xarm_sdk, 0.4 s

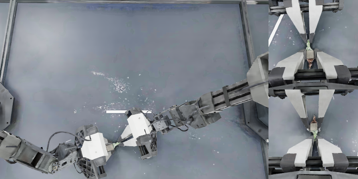R -94 20 15, -31 79 -52, 94 34 -5, 5. L -113 61 25, 21 -66 -72, -95 -31 1, 21. Camera -161 -6 795, 29 -1 -96, 0 -100 1
right.set_servo_cartesian([-94.5, 20.1, 15.3, -174.6, -58.3, 105.3])
right.set_gripper_position(73)
left.set_servo_cartesian([-113.0, 61.1, 24.7, 179.6, -44.1, -71.8])
left.set_gripper_position(283)

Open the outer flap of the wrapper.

right.set_gripper_position(0)
left.set_servo_cartesian([-112.7, 62.3, 24.3, 179.6, -44.3, -71.8])
left.set_gripper_position(287)
